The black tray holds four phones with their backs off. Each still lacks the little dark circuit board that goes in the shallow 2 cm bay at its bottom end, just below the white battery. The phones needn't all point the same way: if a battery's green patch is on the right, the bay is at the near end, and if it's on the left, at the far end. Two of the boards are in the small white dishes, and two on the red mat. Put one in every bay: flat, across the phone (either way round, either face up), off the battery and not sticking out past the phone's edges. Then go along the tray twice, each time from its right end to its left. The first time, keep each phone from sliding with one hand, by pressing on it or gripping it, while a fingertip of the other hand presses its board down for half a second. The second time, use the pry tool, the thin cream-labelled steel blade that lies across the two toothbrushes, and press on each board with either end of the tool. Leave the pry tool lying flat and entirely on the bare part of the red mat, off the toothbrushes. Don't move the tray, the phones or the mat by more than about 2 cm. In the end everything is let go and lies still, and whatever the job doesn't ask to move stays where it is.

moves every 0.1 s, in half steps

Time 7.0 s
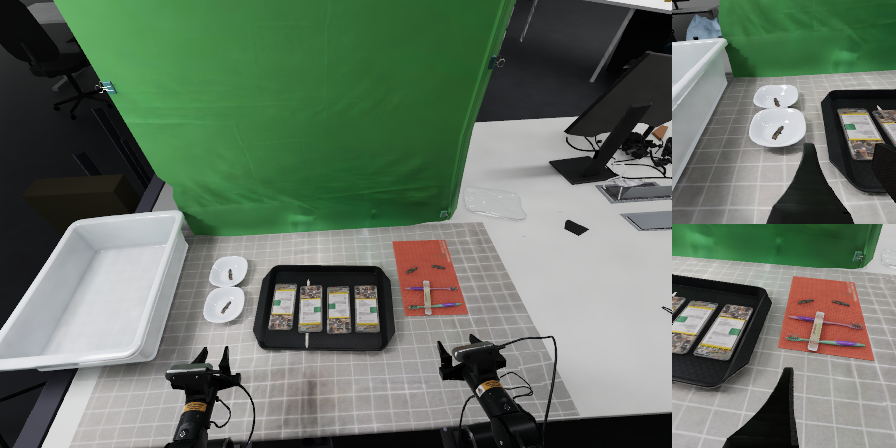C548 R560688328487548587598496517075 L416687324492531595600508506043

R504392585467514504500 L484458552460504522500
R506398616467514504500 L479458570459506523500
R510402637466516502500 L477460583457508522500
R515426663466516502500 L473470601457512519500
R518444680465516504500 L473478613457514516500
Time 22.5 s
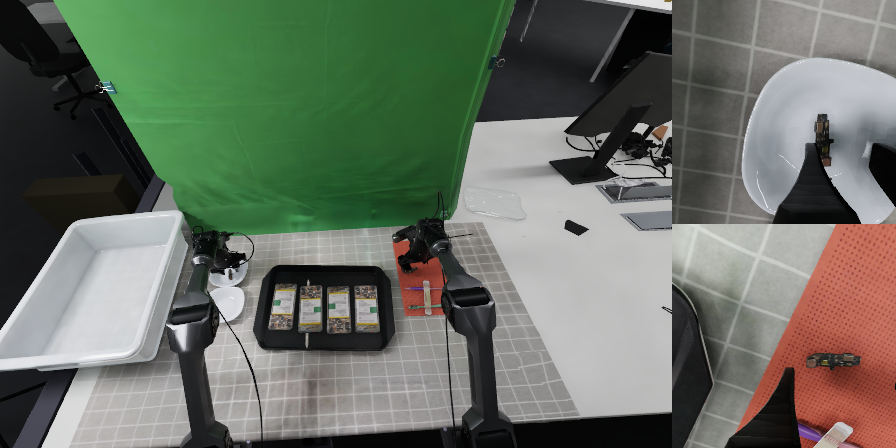C548 R553725405496599510589499545074 L396725404496598521597499523040

hold
hold
hold
hold
hold
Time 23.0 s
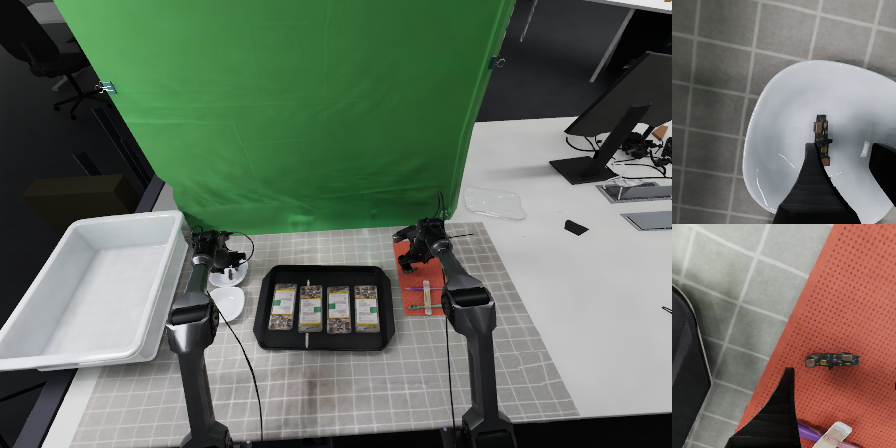C548 R554725405496599510589499545074 L396725404495598521597499523040

hold
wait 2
R494510503500502500495 L493512498497502500495
R486520505499504501495 L483522497496504499495
R487530504497504500494 L486532497494504500494
R489536500494502500494 L490542498493504498494
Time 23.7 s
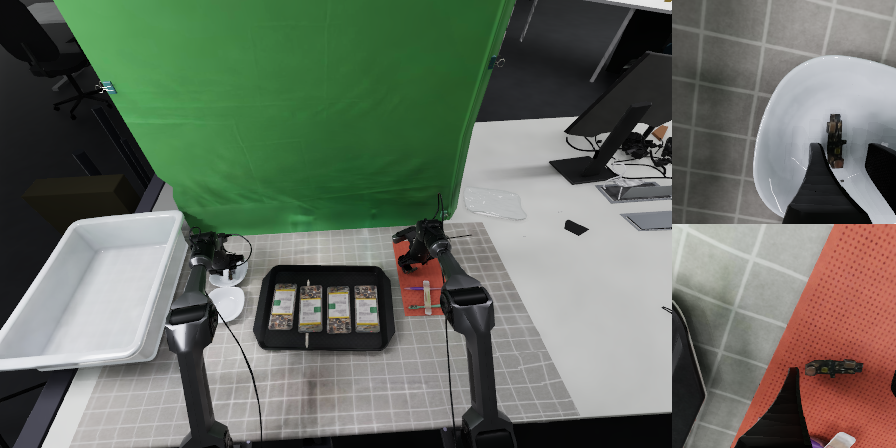C548 R554728405496599510590499544067 L393727403495598519597500524033

R493534498494502500494 L500540500493504498494
R493530498494500500494 L504534501494504497494
R493522496496500499494 L503526500496504499494
R493518493496500499494 L504520499496502499494
R493514493496500499494 L504516499496502499494
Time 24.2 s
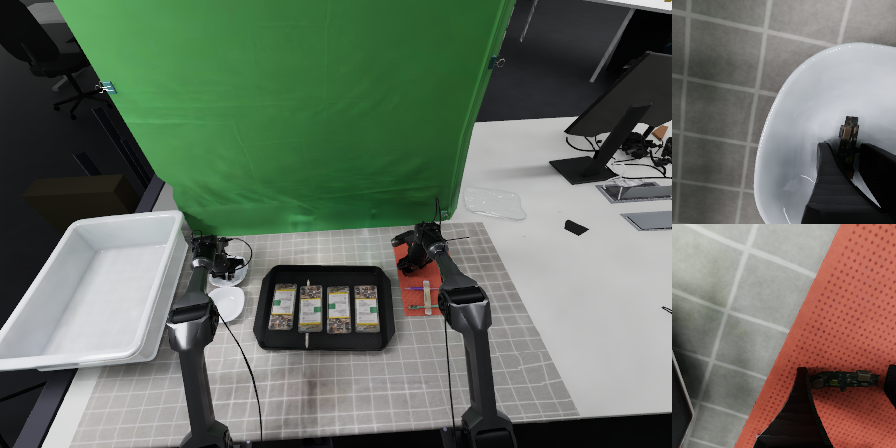C548 R553733405497600507590500544056 L393732402496599516597500523022

R493514493496500499494 L506518497496502499494
R494516491494502500494 L504518496496502499494
R496518493494502500494 L506520494494502497494
R496516493496502499494 L506518494496502499494
R497512494497502500494 L506516497496502499494
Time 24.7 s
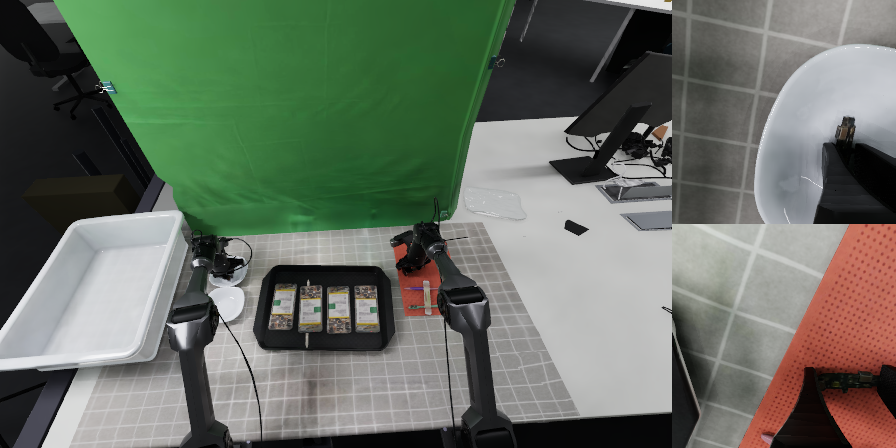C548 R553733405496600506590501544047 L393732402496599516597500523016

R496510496499500499494 L506514497496502499495
R497508497499500499495 L504512499496504499507
R497512494497500500495 L506514497
R497514494496500499507 L506516494
R497500500501500499500 L504502499499502499500
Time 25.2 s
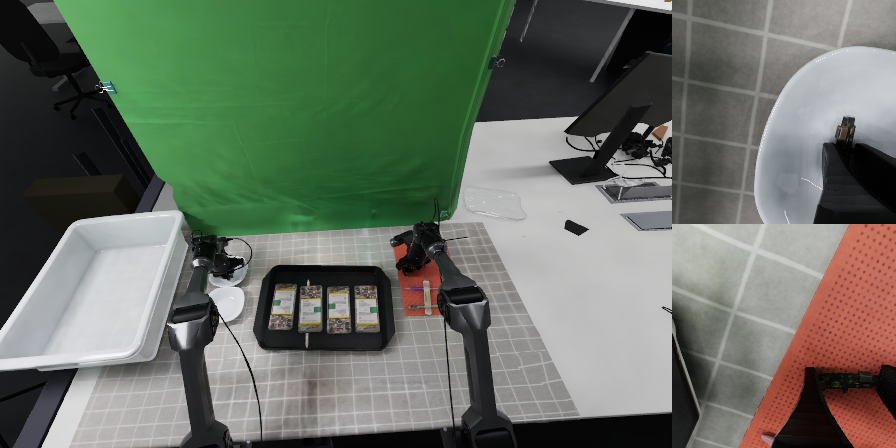C548 R553733405496600506590501544046 L393732403496599517597500523016

R496484504504502499500 L504488504503502500500
R496462504508502500500 L504466504506502500500
R497438503513500502500 L504444501510502502500
R496424501514500500500 L504432501513502502500
R497424500514500500500 L504432501513502502500
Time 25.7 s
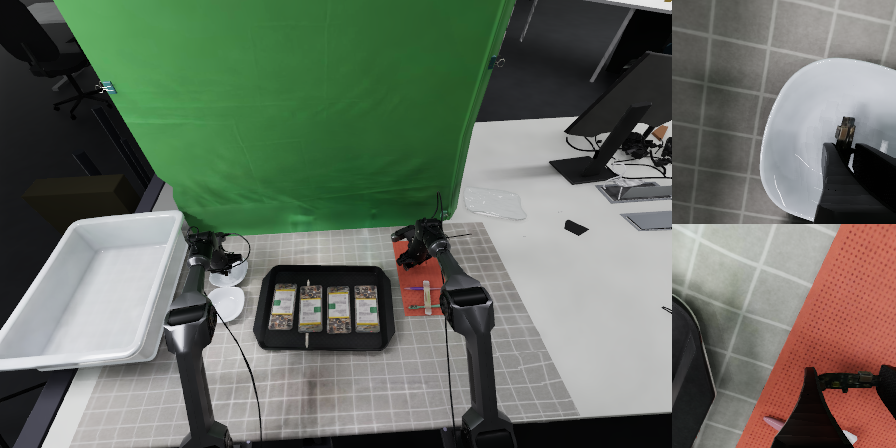C548 R552724406496599512590498544046 L393724403495597522597500523016

R497452497508502500500 L504458501507502502500
R497476494 L504482501
R499492493 L503498500
R499496493 L504500499
R499494496 L504500499
